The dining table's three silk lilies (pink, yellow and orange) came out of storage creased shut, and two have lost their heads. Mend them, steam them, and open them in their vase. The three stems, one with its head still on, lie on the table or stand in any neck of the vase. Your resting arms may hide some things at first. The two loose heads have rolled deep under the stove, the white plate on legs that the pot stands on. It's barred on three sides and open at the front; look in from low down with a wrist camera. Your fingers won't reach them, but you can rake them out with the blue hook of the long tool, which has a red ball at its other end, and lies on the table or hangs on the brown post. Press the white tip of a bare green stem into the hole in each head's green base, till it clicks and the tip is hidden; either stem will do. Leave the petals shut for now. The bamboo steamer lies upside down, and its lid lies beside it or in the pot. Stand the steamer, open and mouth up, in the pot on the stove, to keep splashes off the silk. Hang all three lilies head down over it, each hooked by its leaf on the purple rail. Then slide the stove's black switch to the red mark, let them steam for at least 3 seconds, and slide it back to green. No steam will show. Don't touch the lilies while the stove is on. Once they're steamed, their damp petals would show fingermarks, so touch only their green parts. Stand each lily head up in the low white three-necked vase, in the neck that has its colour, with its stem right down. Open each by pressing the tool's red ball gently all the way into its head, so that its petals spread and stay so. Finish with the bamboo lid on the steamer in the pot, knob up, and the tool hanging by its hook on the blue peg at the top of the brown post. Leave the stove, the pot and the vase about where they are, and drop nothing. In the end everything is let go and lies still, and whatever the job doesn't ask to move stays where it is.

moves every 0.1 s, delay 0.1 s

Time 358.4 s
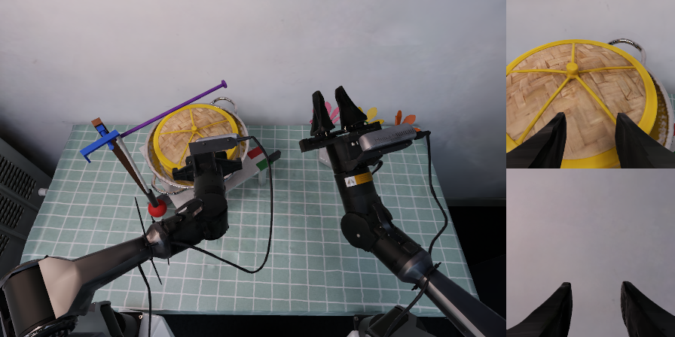C560 R530594342475459587595506530033 L472645347484545588598500518035

L506476498505501499500
L505477500505501499500
L505477501505501498500
L505477501505502498500
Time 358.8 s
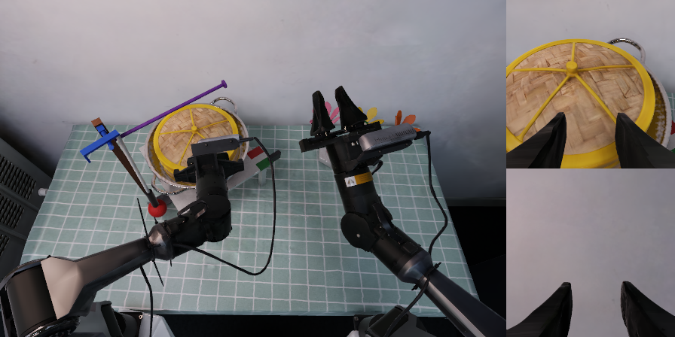C560 R530594342475459587595506530033 L472644346483545588598501518035

L505477501505502498500
L503480500505502499500
L501484500504501499500
L499489500503500499500
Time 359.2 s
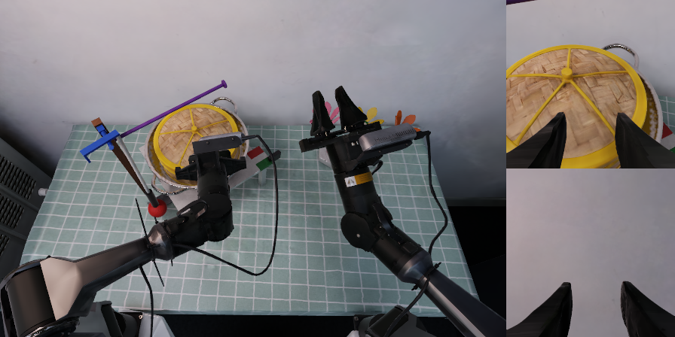C560 R530594342475459587595506530033 L474641346484544589599500517035

L499493500
L499496500
hold
hold
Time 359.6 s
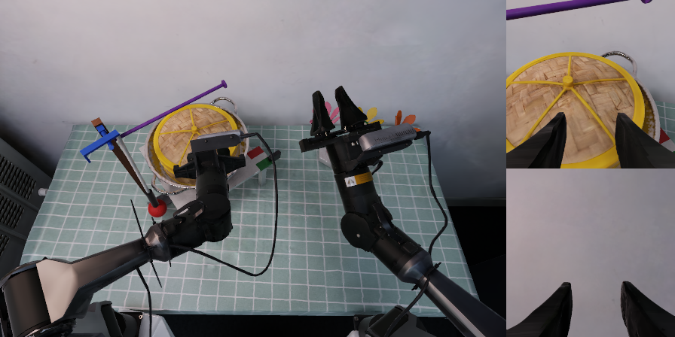C560 R530594342475459587595506530033 L474639346485542590598499517035

hold
hold
hold
hold
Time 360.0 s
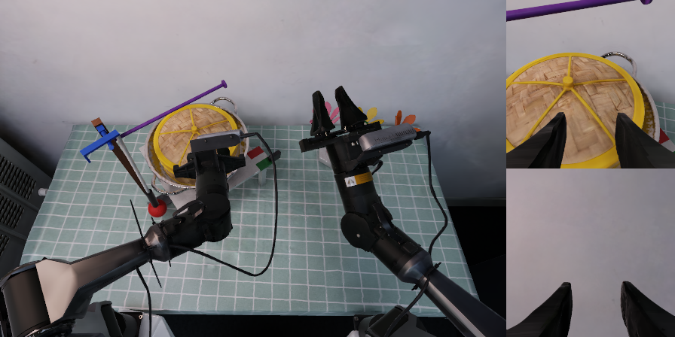C560 R530594342475459587595506530033 L474639346485542590598499517035

hold
hold
hold
hold
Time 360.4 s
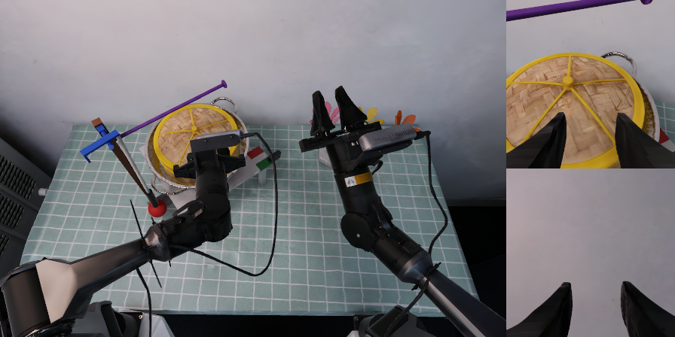C560 R530594342475459587595506530033 L474639346485542590598499517035

hold
hold
hold
hold
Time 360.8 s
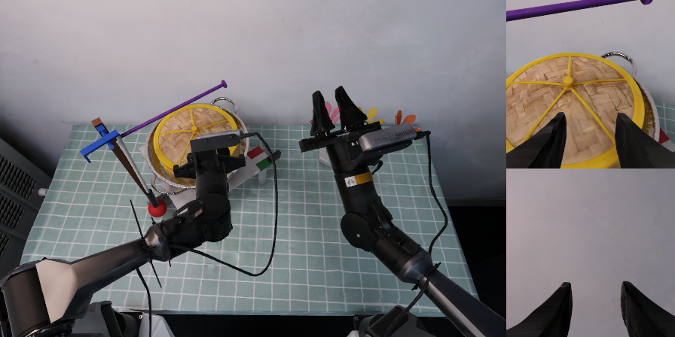C560 R530594342475459587595506530033 L474639346485542590598499517035

done
